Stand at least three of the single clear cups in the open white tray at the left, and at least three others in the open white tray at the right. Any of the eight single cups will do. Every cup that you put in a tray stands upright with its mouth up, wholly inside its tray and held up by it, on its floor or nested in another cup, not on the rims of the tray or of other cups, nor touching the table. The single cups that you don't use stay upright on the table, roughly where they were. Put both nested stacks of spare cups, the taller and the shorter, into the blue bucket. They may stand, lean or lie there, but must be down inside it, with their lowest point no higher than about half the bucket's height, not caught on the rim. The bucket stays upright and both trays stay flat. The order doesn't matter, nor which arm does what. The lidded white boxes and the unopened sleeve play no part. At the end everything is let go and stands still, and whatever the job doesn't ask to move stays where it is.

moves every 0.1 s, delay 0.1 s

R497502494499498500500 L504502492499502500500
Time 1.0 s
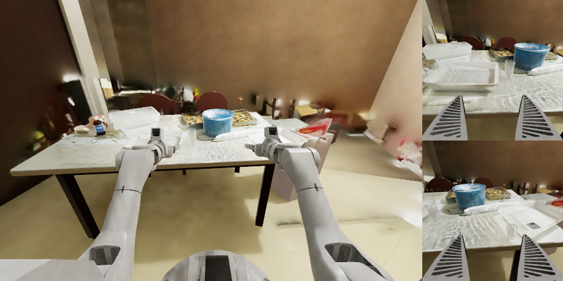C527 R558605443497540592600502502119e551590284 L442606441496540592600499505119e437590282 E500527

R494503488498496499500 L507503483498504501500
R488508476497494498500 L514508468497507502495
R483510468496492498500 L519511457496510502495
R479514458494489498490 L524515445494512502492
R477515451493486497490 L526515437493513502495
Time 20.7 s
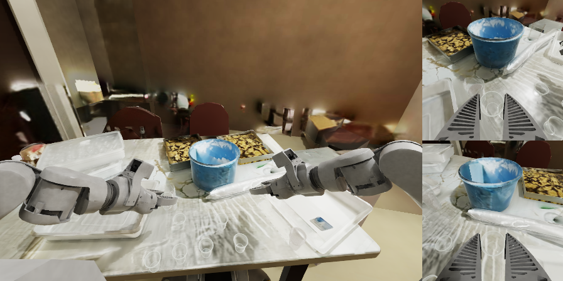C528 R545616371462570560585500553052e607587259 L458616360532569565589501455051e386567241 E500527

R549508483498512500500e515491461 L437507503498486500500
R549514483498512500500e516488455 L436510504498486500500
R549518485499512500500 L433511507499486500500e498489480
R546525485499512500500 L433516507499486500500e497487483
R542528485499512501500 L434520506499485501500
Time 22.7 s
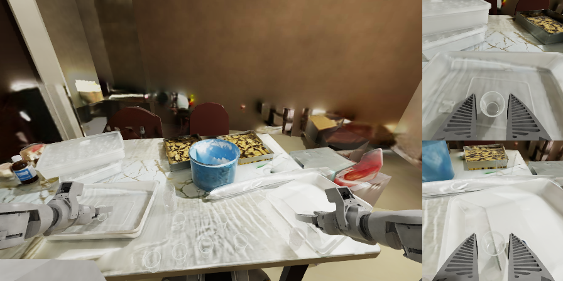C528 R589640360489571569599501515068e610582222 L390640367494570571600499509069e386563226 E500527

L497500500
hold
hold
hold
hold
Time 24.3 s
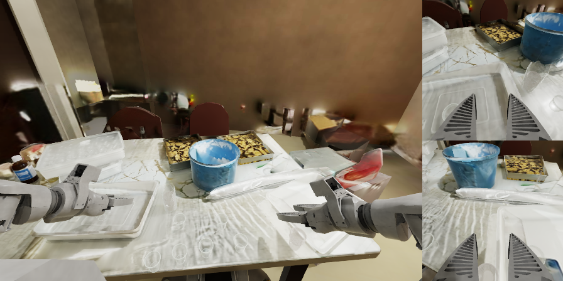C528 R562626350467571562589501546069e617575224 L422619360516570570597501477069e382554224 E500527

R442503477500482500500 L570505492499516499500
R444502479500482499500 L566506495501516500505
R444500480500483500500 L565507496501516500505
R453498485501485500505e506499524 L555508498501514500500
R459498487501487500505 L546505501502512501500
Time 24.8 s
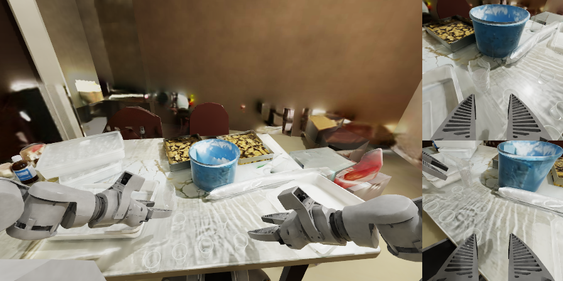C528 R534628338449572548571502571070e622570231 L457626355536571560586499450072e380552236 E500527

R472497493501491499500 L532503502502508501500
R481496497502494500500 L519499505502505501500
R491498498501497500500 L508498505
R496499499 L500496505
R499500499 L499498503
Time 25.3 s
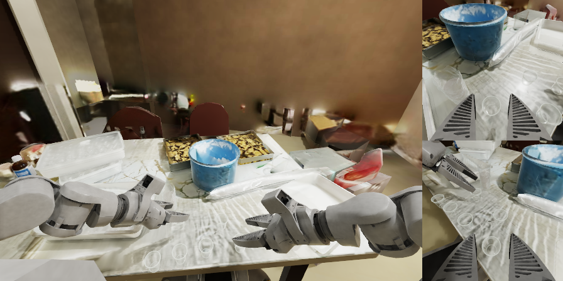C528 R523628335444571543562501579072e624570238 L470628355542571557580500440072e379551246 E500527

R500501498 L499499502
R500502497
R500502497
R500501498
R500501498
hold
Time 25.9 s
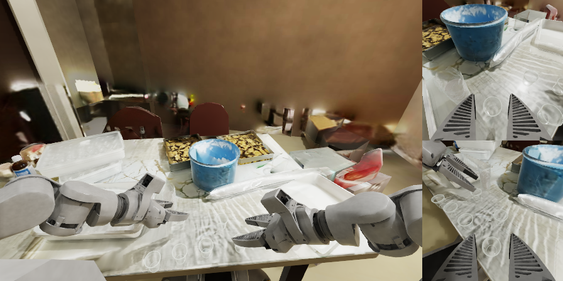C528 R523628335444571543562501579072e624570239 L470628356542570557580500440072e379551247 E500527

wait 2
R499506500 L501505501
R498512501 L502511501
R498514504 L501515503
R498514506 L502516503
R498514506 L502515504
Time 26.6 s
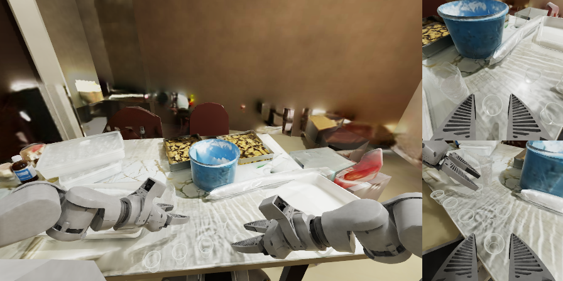C528 R522633334444572541561502579072e623570238 L470633356542571557580500441072e380552248 E500527

R498513506 L502514504
R498510506501500500495 L502512504501500499495e503510499
R498508506501500500495 L502510503501500499495e503510499
R499505507502500500492e495506498 L503509500500500499492
R499504505502500501492e496506497 L502507500500500500492
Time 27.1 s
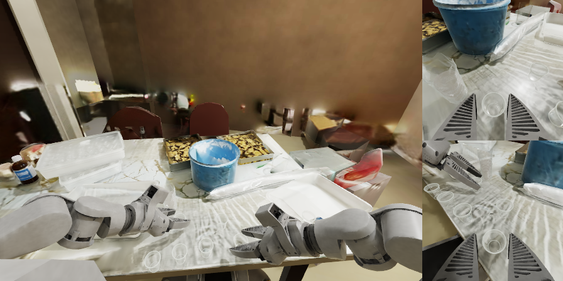C528 R521640335444572542561501579066e623572238 L471640358542570558580500441066e381556248 E500527

R498502502500500501492 L501503501500500500492
R498501501500500501492 L501500501500500500492
R499500502500500500492 L501500500500500500492
R499499501500500500492 L500501499500500500492
R500499501501501500492 L500501499500501500492
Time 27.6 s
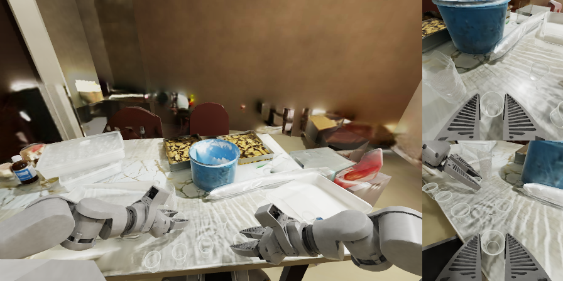C528 R521641336444571542561501579052e622573238 L471641358542570558581500441052e381557249 E500527

R500499501500501500492 L500501499500501500495
R500492501500500500495 L500494499500500500495
R501485501500500500506 L500486499500500500506
R500475501 L502477496
R500468499 L501470496
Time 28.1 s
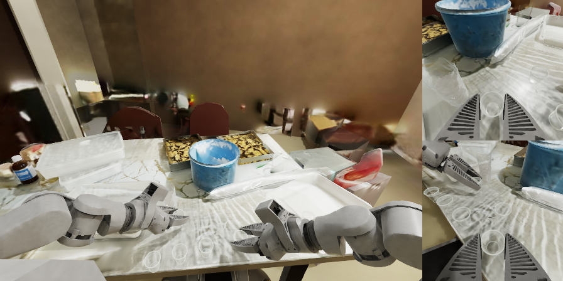C528 R521637336444571542561502579051e622573239 L471636359542569559581501441052e381555248 E500527

R501466501 L501469496
R501468501 L501470497
R501482501 L501484497e500502502
R501494502 L501496498e501504501
R501499501 L502500498
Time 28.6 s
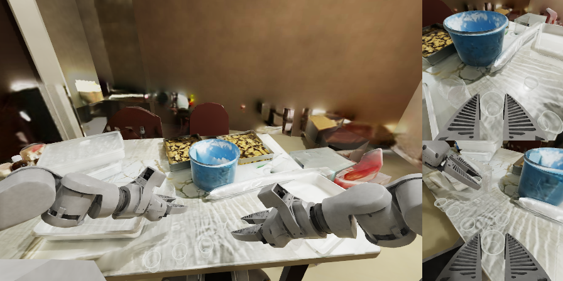C528 R520624336444571542561502579051e622574243 L471623358542570558580500441052e380553248 E500527

R501499501
R501499501 L501501498
R501499501 L501502497
L501501498
hold
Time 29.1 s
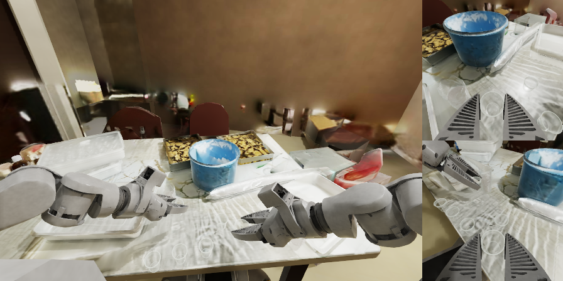C528 R521624336444571542561501579051e622574243 L471623358542570558580501441052e380553248 E500527

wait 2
R508499504500502500500 L495499499499499500500
R515498507500504500500 L488499500499498500500
R527499509500507500500 L479498500500496500500
R538499513499510500500 L472499500500494500500
R549501516498513500500 L461500501499492500500
R555499519498515501500e499497479 L453498502499490500500
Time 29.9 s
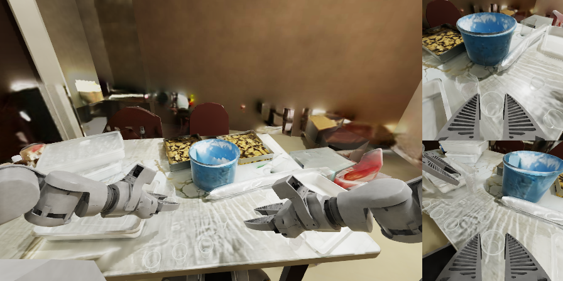C528 R535621343450571550571500571051e621573238 L462620359539569561584500446052e380553242 E500527

R557499519499516501500e499497482 L448499506499489501500
R558499521499516501500 L448499508498490501500
R558497522499516501500 L448496516499489500500
R560497524499516500500 L451495521500489500500
R560495525500516500500 L455495528500489500500e496490511
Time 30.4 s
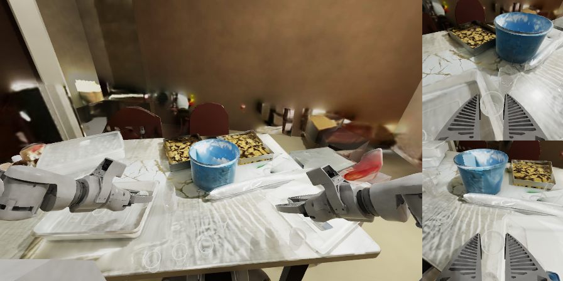C528 R564619355466571561588501548051e621573232 L436618364527570566593500462052e380552234 E500527

R561493526500516500500e505494505 L458497534500489500500e495487520
R560499526500516500500e507491505 L462509535501490500500
R561504527501516500500 L466519532501490500500
R554517523501515500500 L472523524502490501500
R547528522500514501500 L477521519503491501500
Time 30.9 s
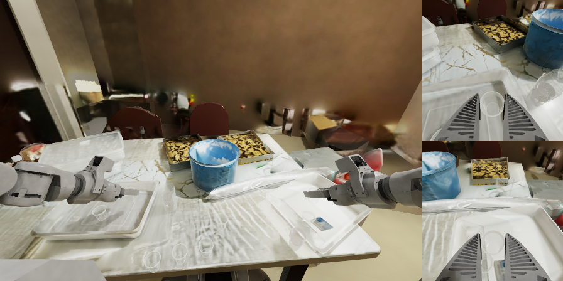C528 R596619368485571568598501521051e621573234 L418626377515572568598499479052e379551241 E500527

R534531517500512501500 L485520512502494500500
R524529513501511500500 L488517509501495501500
R513525508501508500500 L491513507501496501500
R508520506501505500500 L492509507502497500500e504511500
R506515505 L493507506e503509499
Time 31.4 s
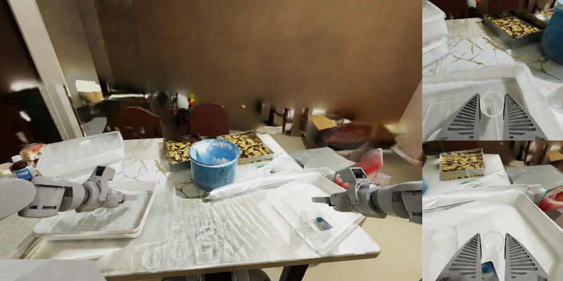C528 R609634373497572569600501503051e617578235 L413636380509571570599500487052e381556243 E500527

R504512504 L496507504
R502510503 L496504504
R501508502 L496503504
R500505502501500500519 L496502504501500501519
R499504501501500500519 L496500504501500501519
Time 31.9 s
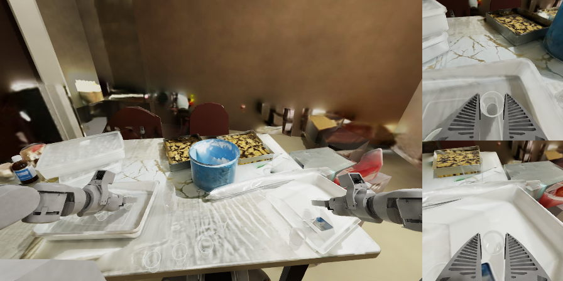C528 R611639375498571570600501502055e616579235 L412640381509571570599499488055e382558243 E500527

R499503500500500500512 L497498503501500501512
R499503500 L497497503
R499503500 L497497503
R499502500 L497497503
L498498502
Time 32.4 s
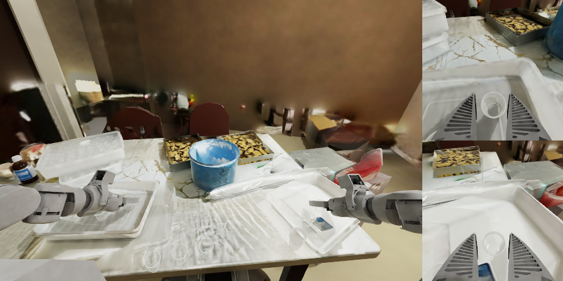C528 R611640375498571570600501501068e616579234 L411640381509571570599500488069e382558243 E500527

L499499501
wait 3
R500496499 L499493498
R500492498 L499486496
R501487496 L504479488499503499500
R501486493 L507473482498506499500
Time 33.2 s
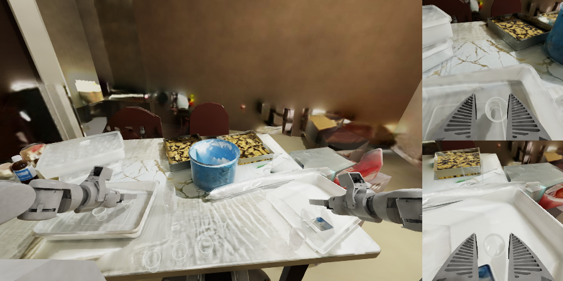C528 R611637375498571571600501501068e617579234 L410632381509569572599501487069e381556241 E500527

R496483488499499500500 L525475470498511500500
R492481484498498500500 L542478460498515500500
R483483477498497500500 L556492455497517499500
R475485471498496499500 L561504456497517500500
R469491467497495500500 L561509460497517500500e502503491
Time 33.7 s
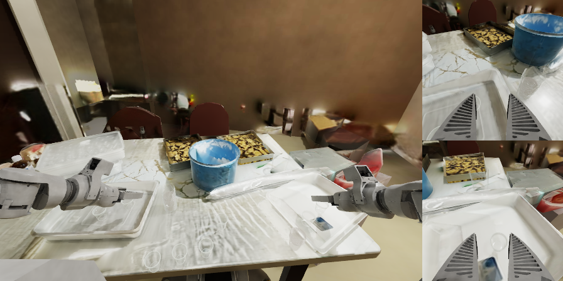C528 R606627368496571570600501505068e617577231 L428621368524569568594501466069e379549233 E500527

R467493467497495500500 L562509462498517500500e502504496
R466496467498496500500 L561508464499517500500
R465498468498496500500e500491478 L562508465499517500500
R465499468498496500500e503487479 L562507466500517500500
R466498469498495499500 L562505467500517500500
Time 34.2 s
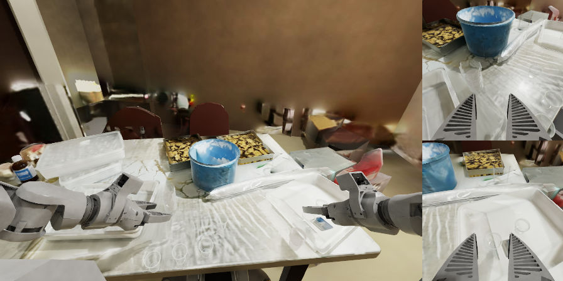C528 R588624353491574567599501512068e616576222 L460624350543570556579500439069e379549233 E500527

R467498471498496499505 L562505466500517500505e499502521
R471498473498496499505 L561502469501517500505e501505527
R475500477498496500500e502490488 L550500477501514500500
R479501480498497500500e504489490 L538498485502511501500
R486499486 L526496492502507501500
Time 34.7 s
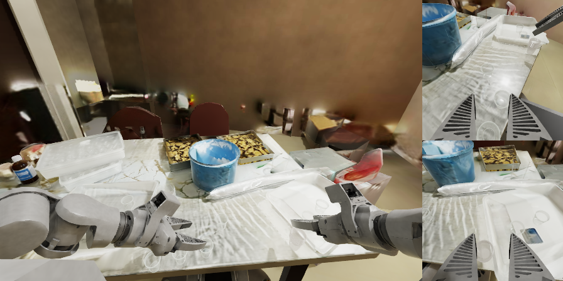C528 R573623340487575564598501519072e616573216 L490629333558571541559499419072e379549244 E500527

R489498490 L517495496502505500500e503511509
R494499494 L507498498e503510501
R497501497
R499501498e503496499
R499501499e503496499 L499502498
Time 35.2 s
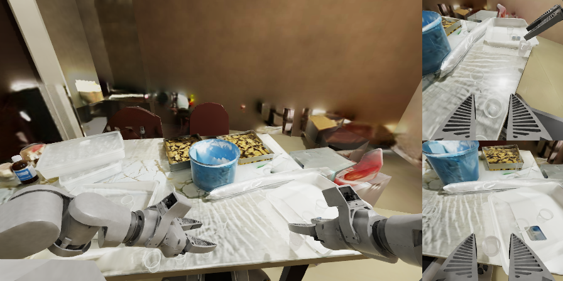C528 R570622337486576564598501520072e616571214 L496627332560570539554501416073e380552248 E500527

R500500499 L499502498
hold
hold
hold
hold
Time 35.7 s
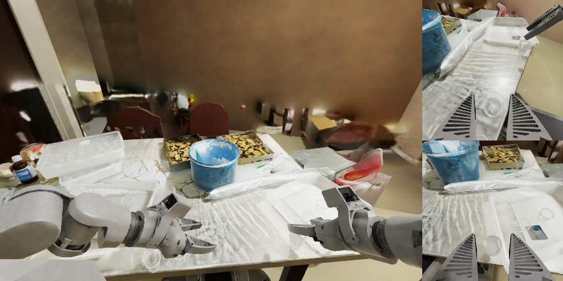C528 R570623336486576564598501520072e616571214 L496627331560570539554501416073e380552249 E500527

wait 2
R500503499 L501506500
R500507498 L502512501
R498511497 L503513504
R497512496 L503513505
R497513498 L503513505
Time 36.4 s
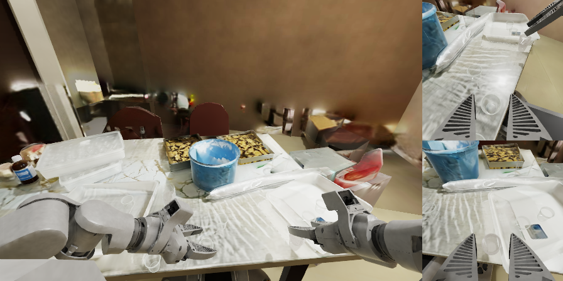C528 R570625336487576564598500520072e615571212 L496633330559571538554500416073e380554249 E500527

R497514499 L503512506e504512501
R498513500 L503510506500499499495e504512500
R499512501 L503509504500499499495
R499510501499499501495 L501507504501500500492
R499508500499499500495 L502504504501500499492
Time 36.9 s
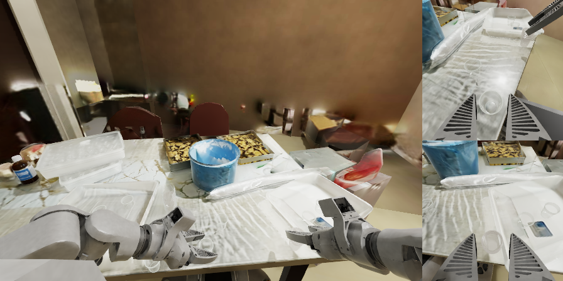C528 R570631336486576564598501520071e614571210 L497640331559571538554500416066e382558250 E500527

R499504500500500500492 L502501504501500499492
R498502500500500500492 L501499503501499499492
R498501500500500501492 L501497503500499499492
R498501499500500501492 L501498503500500500492
R499501500500500500492 L500498502500500500492
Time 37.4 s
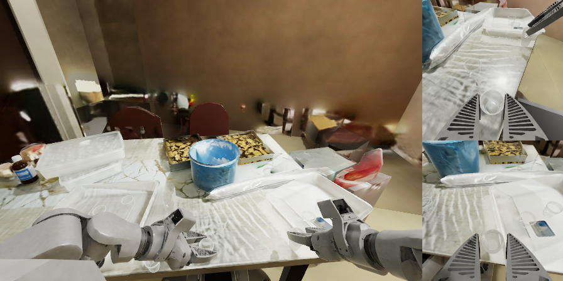C528 R569632336486576564598501521056e614571210 L498641332560570539554500416052e382558250 E500527

R500501500500500500492 L500499500500500500495
R499492500500500500492 L501493499500500500495
R499483500500500500492 L501486499500500499506
R501467501500500500492 L500475499
R501456500500500499492 L500469497
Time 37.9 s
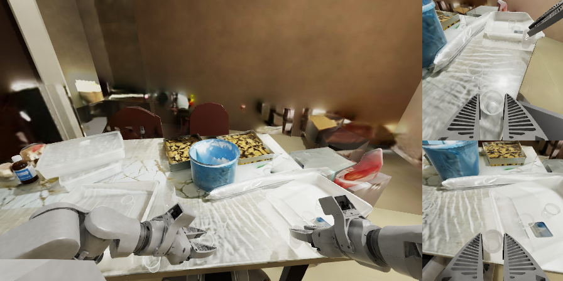C528 R569627336486576563598502520044e615571212 L498636333560570539554500416052e382558250 E500527

R501456501501499498495 L500469498
R500460501501498499506e524474518 L500469500
R500478500e516480510 L500482500
R499497498 L500494501
hold
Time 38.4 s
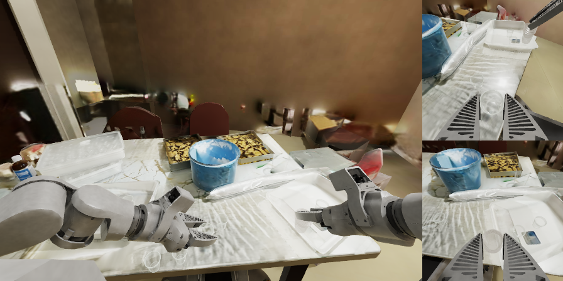C528 R569610337486575564598501521044e623564219 L498624332560570539554500416052e381556250 E500527

hold
hold
hold
R495496506 L497500501
R491493512500499500500 L494499502500498500500
R483486525502497500500 L491500503500497500500
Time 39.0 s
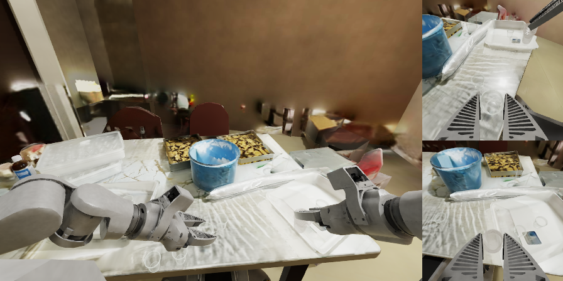C528 R568609338485576564598501521044e625562223 L497623333560570540555501416052e381556250 E500527

R475482533502495500500 L490500502499497500500e497490495
R469475543503494500500e521460560 L487500503499496500500e496489492
R465471550504493500500e515452565 L482499507500495500500
R469476541503493500500 L477499507499493500500
R477482532502495499500 L474499508499492499500
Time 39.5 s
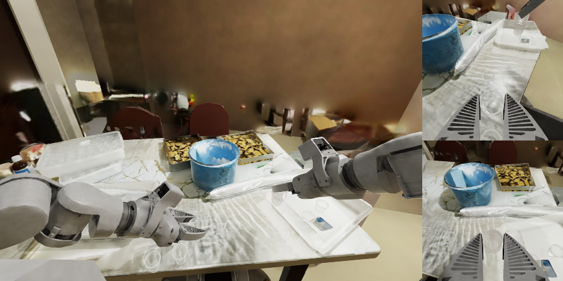C528 R554599356478573565595502530044e632548247 L489621337556570545561502421052e380553245 E500527

R485489522501497500500 L469501508499491499500
R492479524505498500500 L467502509498490500500
R494477522505499500500 L466501510498490500500e501498482
R493484516503499500500 L466499511499490500500e500496483
R493478520505499499500 L467500510499490500500
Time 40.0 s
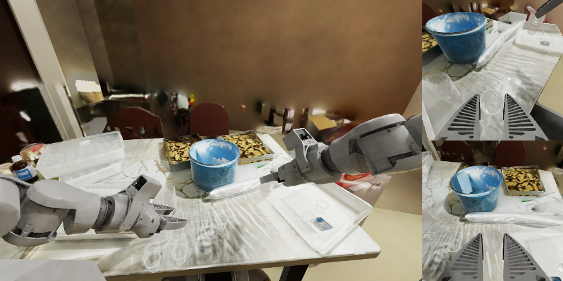C528 R547597363475574563594503534044e632544262 L470619343547570554575501434052e380553234 E500527

R493481518504499499500 L468499511499490499500
R492476522505498500500e495511521 L466499511499490500500
R490476523505498501500e490523523 L465499512499490500500
R481481527504496501500 L466498512500490500500e500494490
R474481534503495501500 L466498512500490500500e499492492
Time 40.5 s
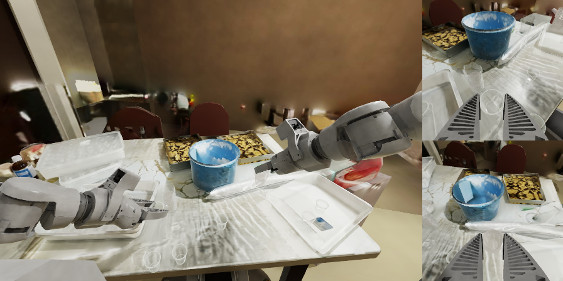C528 R543593370474572564593501537044e628549273 L454617349537570561585501447052e381554228 E500527

R466474546504494501500 L467500512499490499500
R460473553503493501500 L466499513500490499500
R456475556503492501500e462494560 L465502513500490500500
R455478557503492500500e463484554 L466505513499490500500e499495499
R458482558503493500500 L467509513500490500500e498494500
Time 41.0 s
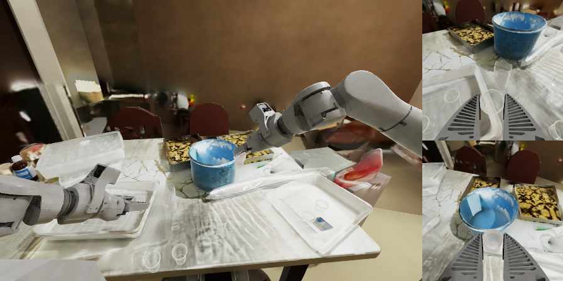C528 R525587393466571562589502546044e611557298 L436617356526570566593500463052e382553225 E500527

R456489556502493500500 L467512514501490500500
R457504547500493500500 L471517511500490500500
R460512541500493500500e466486526 L473519511500491500500
R466524535498493499500e471485520 L479518511501492500500
R472523536498494499500 L482517510501492501500
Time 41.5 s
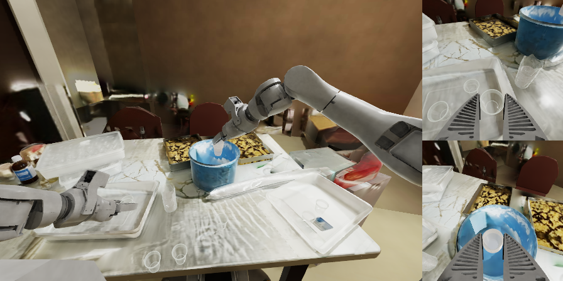C528 R506590418460571558582501557044e591553316 L423626360516571568598499478052e382554225 E500527

R475536528497494498500 L487515508501494501500
R476547522497493497500 L489513507502495501500
R480552518497493497500 L491511505502495501500
R481551517497493497500 L492510504501496500500
R485540514498495498500 L493509505
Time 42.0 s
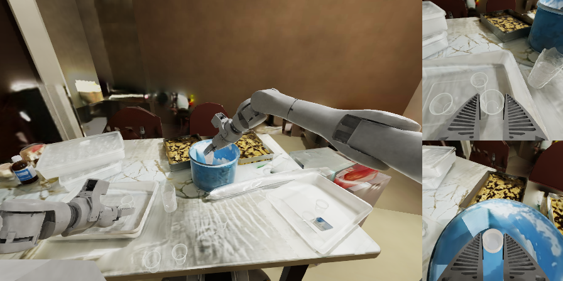C528 R496615430457576548575501566044e576550322 L418634362509571570599500487052e384558225 E500527

R487527511499496499500 L494507505
R492519508 L496506503
R494515506 L497505503
R495512504 L497505502
R497511502 L497504503
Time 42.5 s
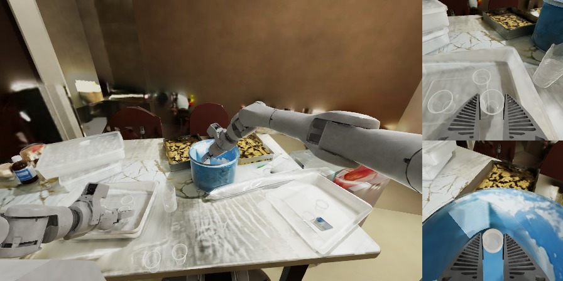C528 R491627434455578545572502569043e563551322 L417638363508571570599500489052e384559225 E500527

R498509501 L497504502
R499508501 L497503502
R499506500500499499525e491502499 L498502502501500501519
R500505500500499499525e492501499 L498502502501500501519
R499504499499500499515 L498501502500500501512
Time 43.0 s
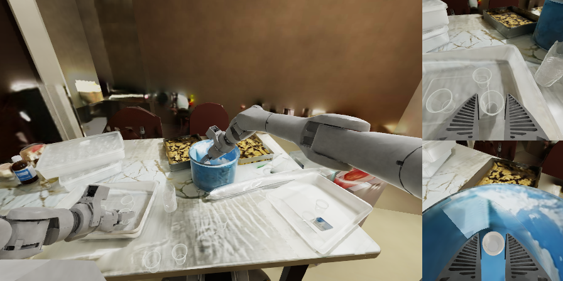C528 R490630435455578545572501570059e560552322 L416640363508571570599500489063e384559226 E500527

R501503499 L498500502
hold
R502501500
R503501500 L500502499
R502501500
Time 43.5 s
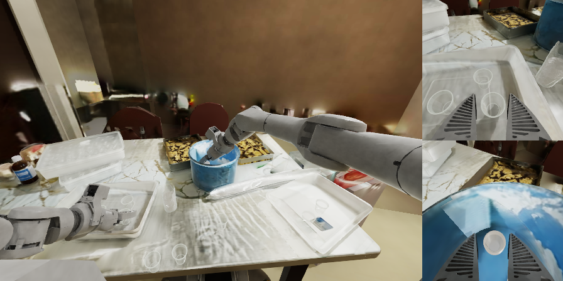C528 R490631435456578544572502569067e559552322 L416639363508570571599500489069e384559226 E500527

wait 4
R502496498 L500496500
R503492497 L500492500
R505484496500500501500 L501485500
R506477495501500502500 L501482501
R510468491503499503500 L504477501500503500500
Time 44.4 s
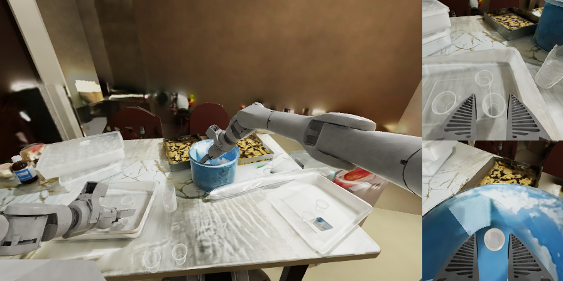C528 R491627433456578544571500570067e564552322 L415636363507571570599501489069e383558226 E500527

R513462487504498505500 L506472502500505500500
R518460481504498505500 L516468504499507500500
R521459477504498505500 L523465506499509500500
R520462465503498504500 L527464511499509501505
R520466455502498503500e544507477 L533467513499510501505
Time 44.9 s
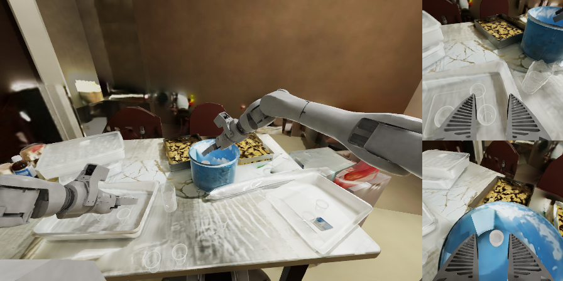C528 R498604422447571548568501573067e589552316 L424620365516573567597500477071e380551233 E500527

R517481443e540512472 L535474516500510501505
R514497434499498499500 L538480517500509501500e494467539
R512510431499497499500 L536486518500508501500e496470537
R511515433500497500500 L530489519501507502500
R509524435499497500505 L524489518502505501500
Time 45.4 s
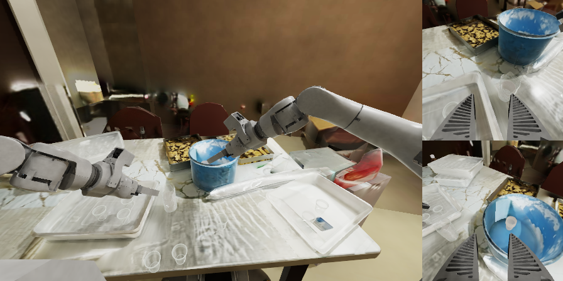C528 R503599393445570546564501576067e607556304 L442616369525576561593499463074e378542249 E500527

R508528438499498500505 L520490517503504500500e502503521
R508534441499498500500 L518493514502503500500e503518517
R507538442499498500500 L516493513502503500500
R506539454499498500500 L513492512502503499500
R504541463e511510464 L510495510
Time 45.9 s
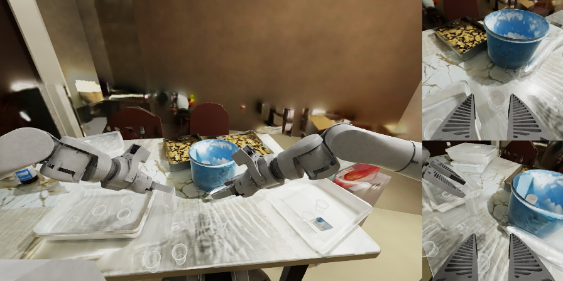C528 R507615363444571543560500580070e621559283 L452616374529576559590500456074e379542259 E500527

R502534476499499500500e504513475 L508498507501502500500e503511509
R499526485 L507497507e503510508
R498511495 L505499504
R498503498 L501497504
L500498502
